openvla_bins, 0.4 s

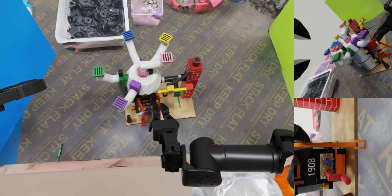R 46 35 827, -11 -60 79, -99 10 -5, 8. L -278 -35 568, 66 -36 66, -72 -5 69, 38. Camera 873, 0 -42 -91

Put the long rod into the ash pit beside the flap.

129 136 112 169 124 129 0 128 128 128 128 128 128 105
